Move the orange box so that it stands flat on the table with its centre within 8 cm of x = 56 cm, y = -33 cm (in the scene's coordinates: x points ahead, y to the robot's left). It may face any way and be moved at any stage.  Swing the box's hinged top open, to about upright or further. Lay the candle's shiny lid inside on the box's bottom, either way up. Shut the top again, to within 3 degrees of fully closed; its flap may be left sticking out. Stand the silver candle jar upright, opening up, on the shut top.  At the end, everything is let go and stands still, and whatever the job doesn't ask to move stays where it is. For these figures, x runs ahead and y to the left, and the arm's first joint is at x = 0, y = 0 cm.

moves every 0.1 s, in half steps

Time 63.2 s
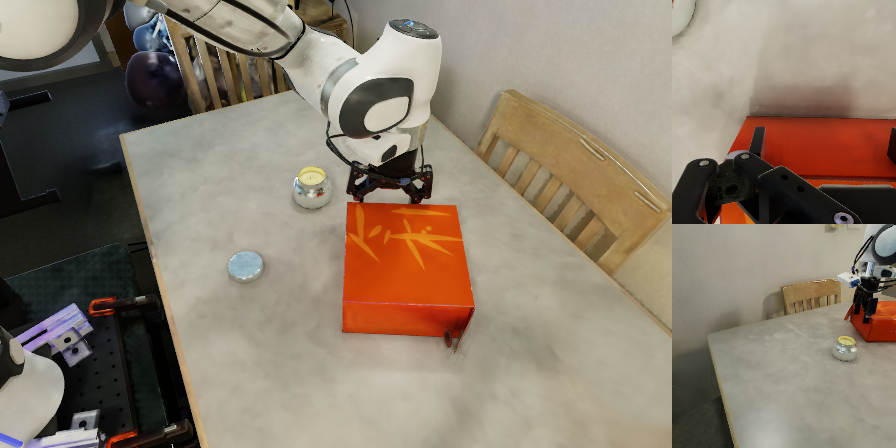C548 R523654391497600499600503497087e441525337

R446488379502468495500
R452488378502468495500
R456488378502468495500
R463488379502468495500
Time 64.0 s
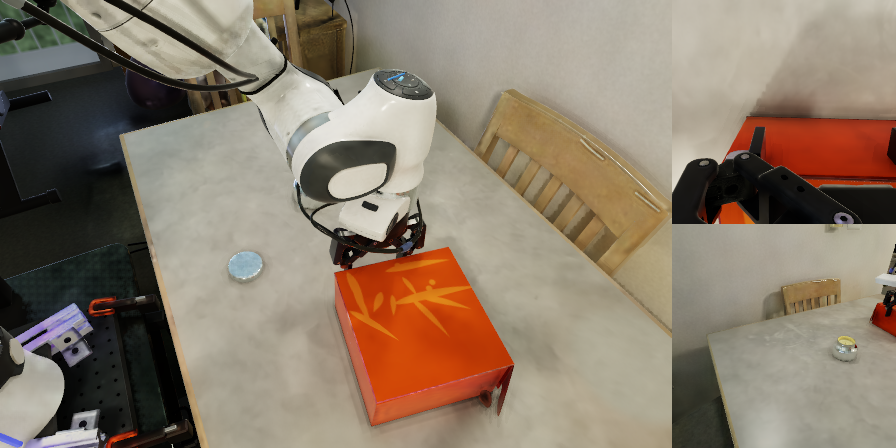C548 R517654357497600500596503528087e435514322

R490488385501470493500
R494488385502468495500
R500488384502468495500
R505488388501470493500
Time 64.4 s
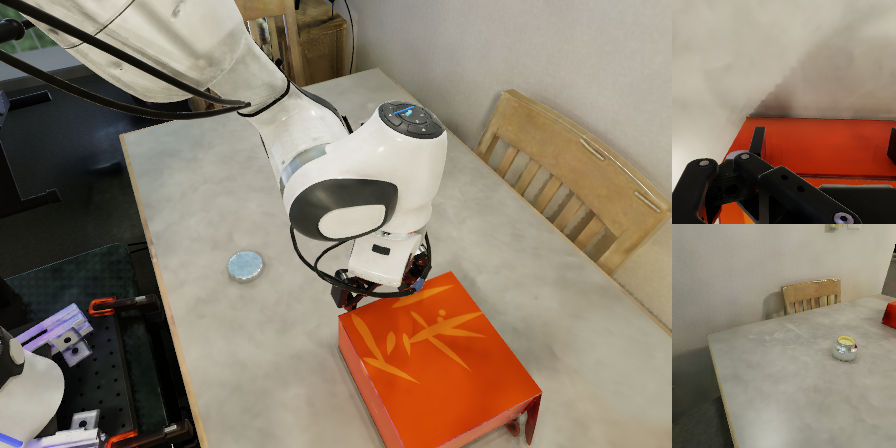C548 R518654341497600500590503543087e434512316

R511490394501470493500
R509490416501476493500
R507492433501480493500
R501492461501488493500
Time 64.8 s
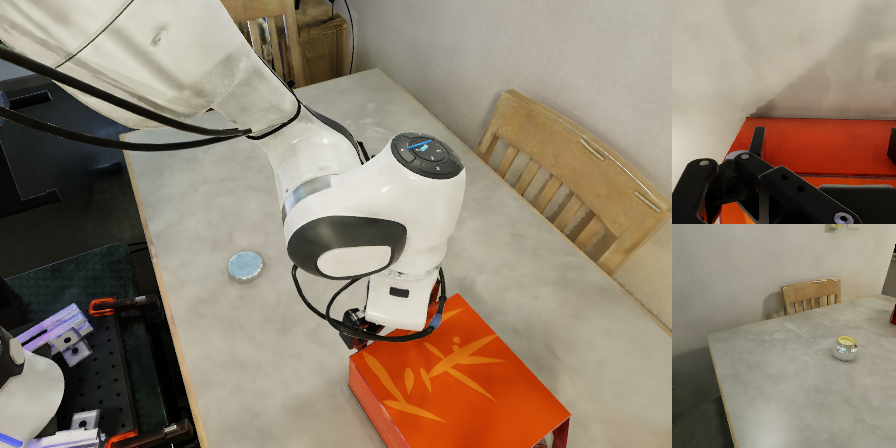C548 R520654328497600500585502553087e434512312

R497492479501492493500
R495492491500496496500
R494492494
R494492494
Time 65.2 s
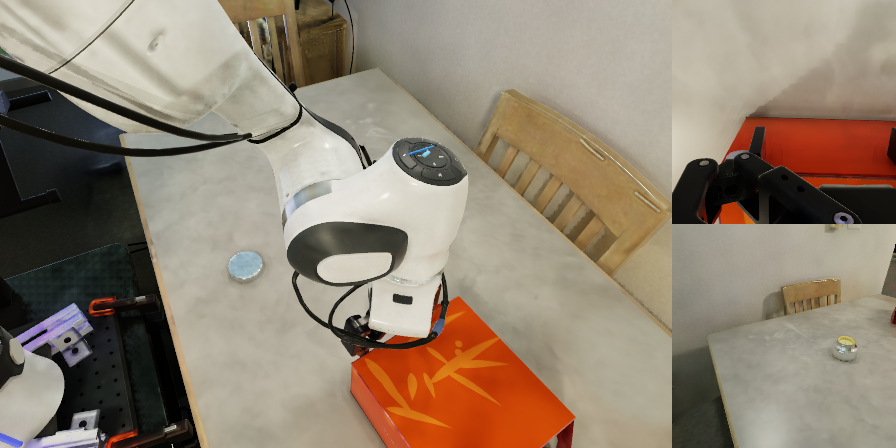C548 R520654327497600500583502555087e434512311

R494492494
R495492496
R495494496
R495496496
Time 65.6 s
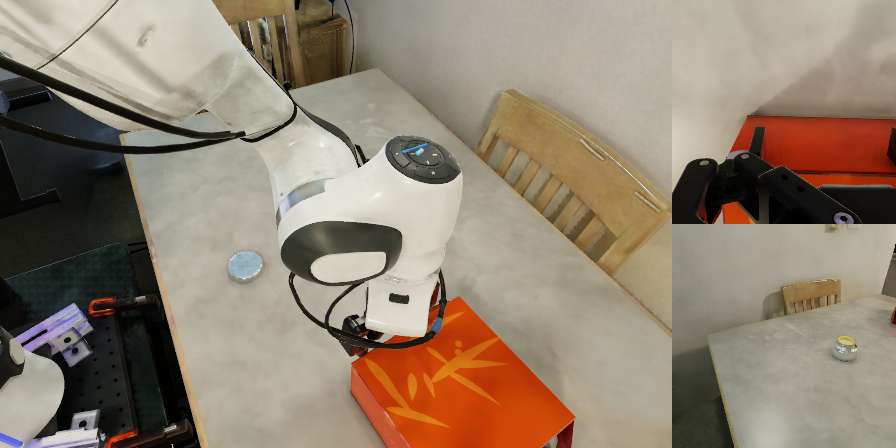C548 R520653327499600500583501555087e433511311

R498498496
hold
hold
hold
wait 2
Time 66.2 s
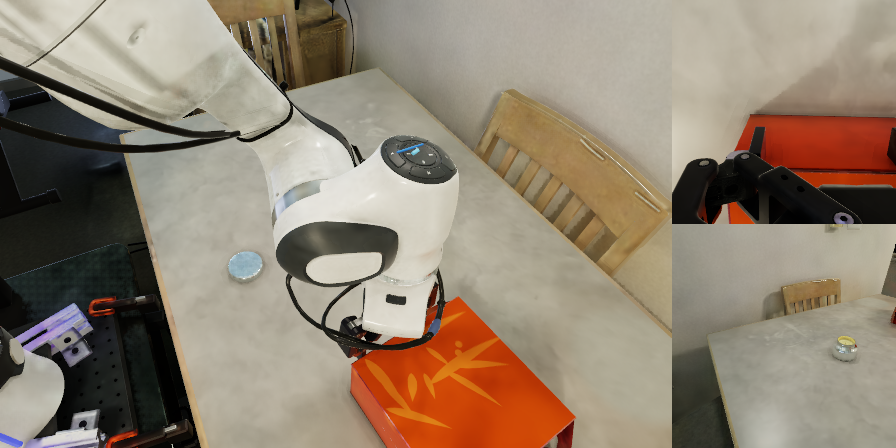C548 R519652326499600500583501555087e432510311

hold
hold
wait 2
R501498527
R500494550497496499500
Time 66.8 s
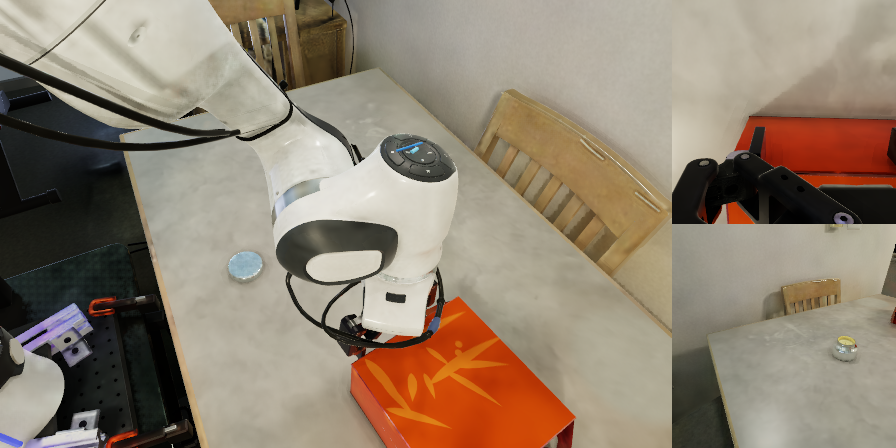C548 R519652327499600500583501556087e432510312

R514490568480476504500
R527488574463458507500
R543486570445442512500
R557492567437434514500
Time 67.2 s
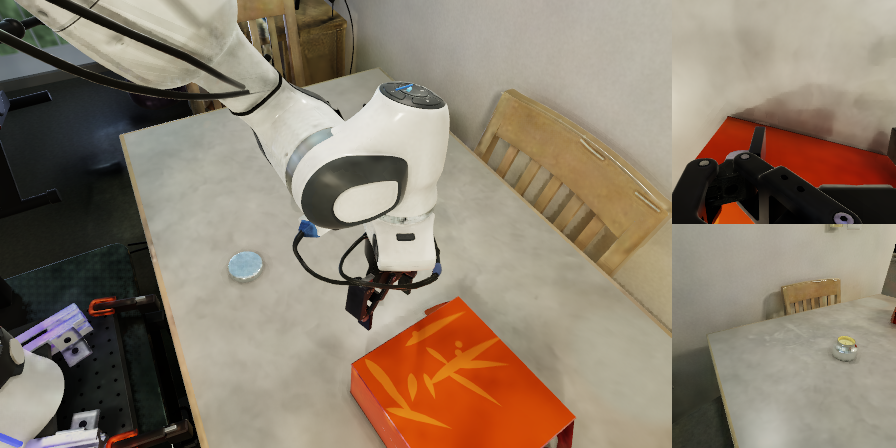C548 R520649339499599484566512574087e433512319

R569496560432432514500
R575502555430430513500
R581504549429428512500
R585504547430426513500
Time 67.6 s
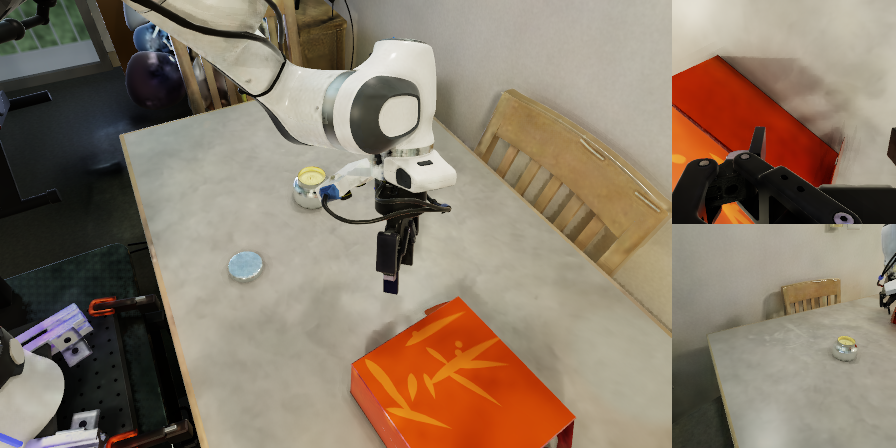C548 R527648350506589455534541585087e438520332

R589506534430424513500
R593508520427424512500
R597514495427424512500
R598520476429424512500
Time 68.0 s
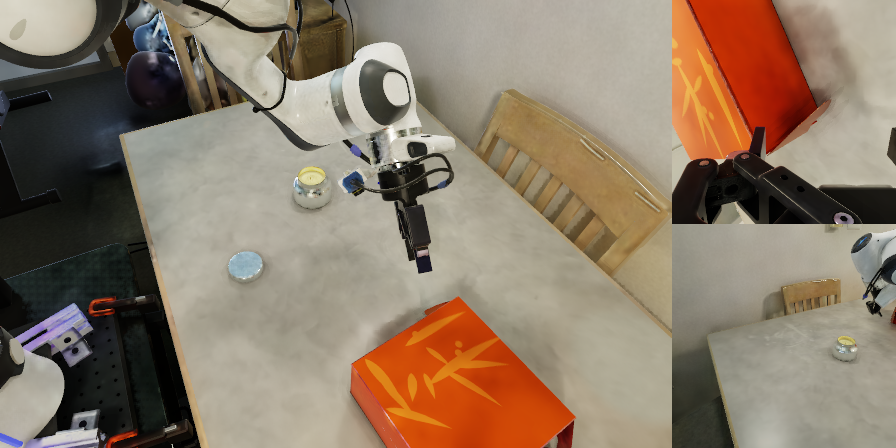C548 R537649355524571434497569572087e442530343

R595524462432428510500
R590524456437432509500
R574522455449448507500
R561524462463462504500
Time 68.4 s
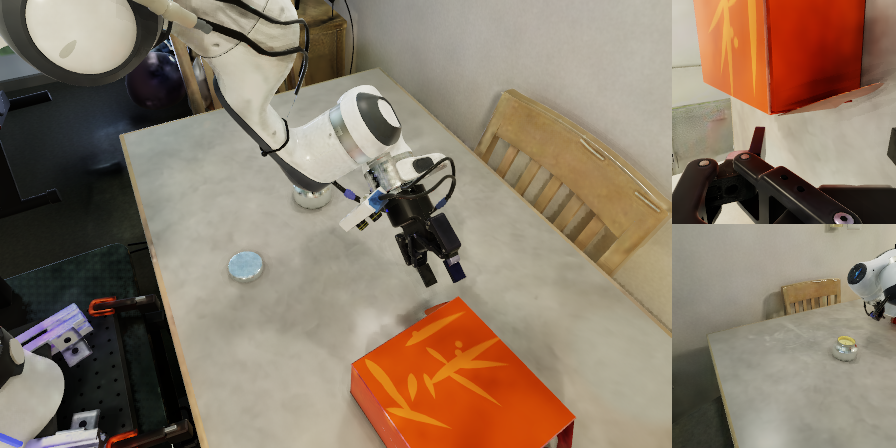C548 R547652348543552426474585545087e444537348

R546526463480476502500
R537526464488486500500
R527520474495490498500
R519514485497494499500
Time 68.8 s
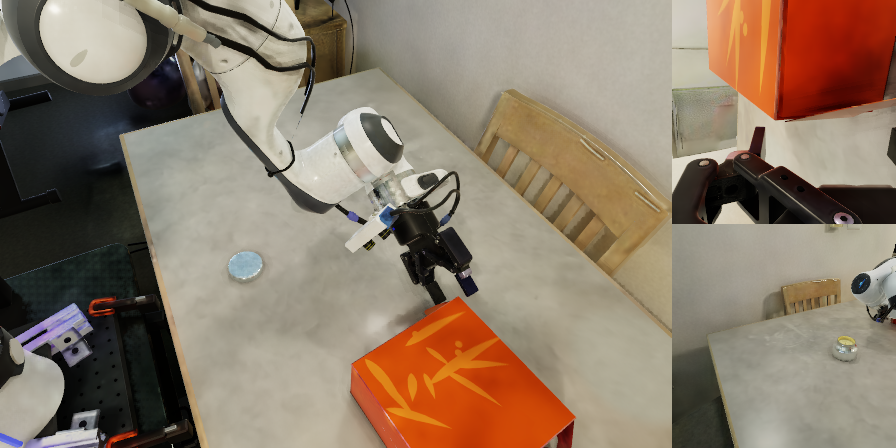C548 R551655343547547426470588537087e445540348

R515510494
R513508500
R513508500
R513508500
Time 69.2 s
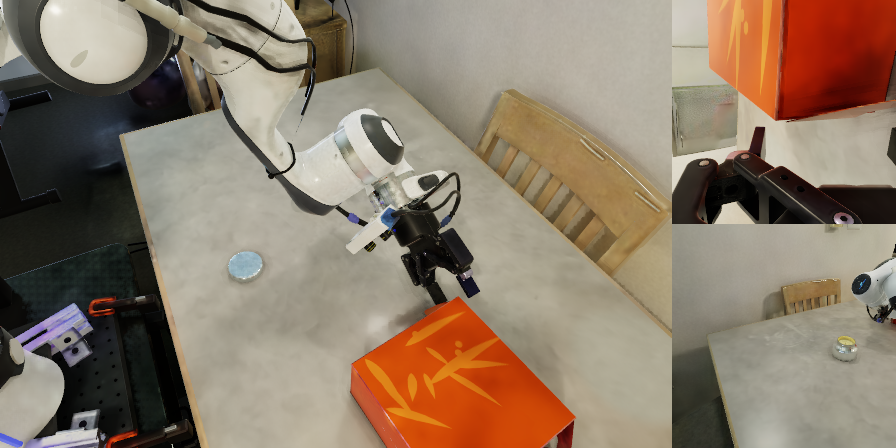C548 R551655343548547426470588537087e446540348

R512508498
R510510497
R506508499
R504506500
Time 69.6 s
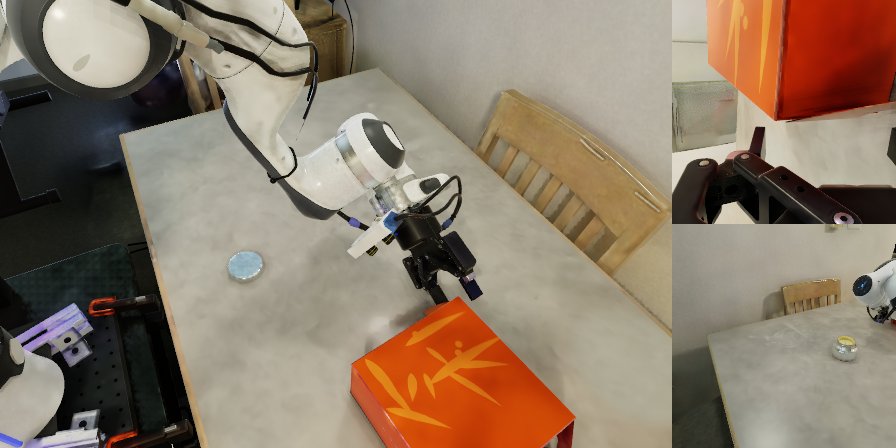C548 R552656342549547426469588536087e446541348

R502502504
R501500506
R500500504
hold
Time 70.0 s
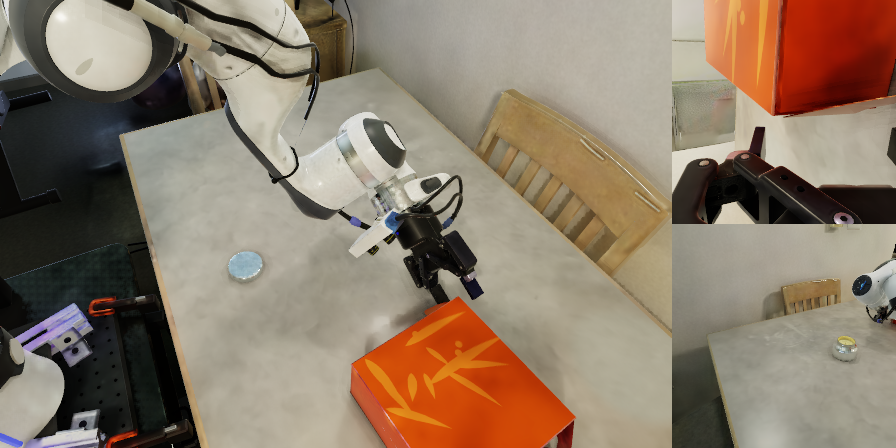C548 R553656343549547427469588536087e446541348

hold
hold
hold
hold
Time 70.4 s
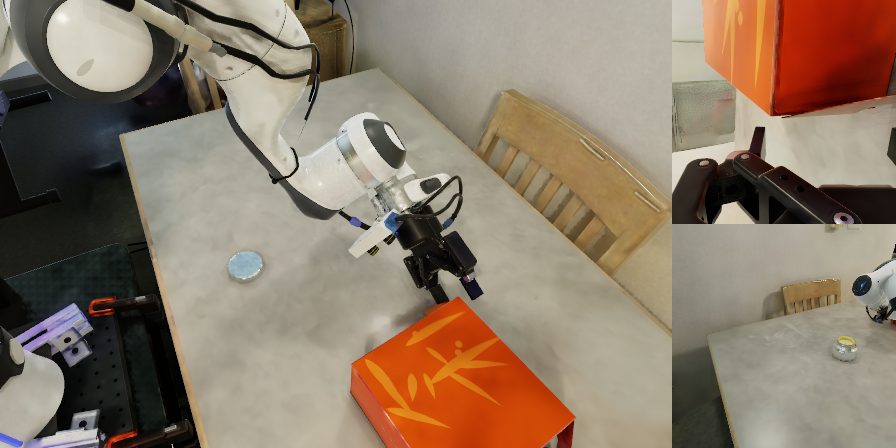C548 R553656343549547427470588537087e447542348

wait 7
R496508493
R496518484
R496524480
R497526474
R502522474
